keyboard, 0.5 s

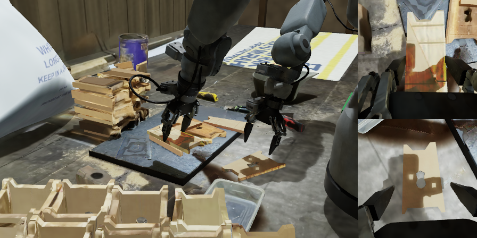R 227 491 962, -28 94 -19, -55 0 84, 99. L -14 425 914, -25 94 23, 69 0 72, 66. Camera 551, 0 38 92, 100 0 0

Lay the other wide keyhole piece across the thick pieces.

R> a8 f26 s6 L> x41
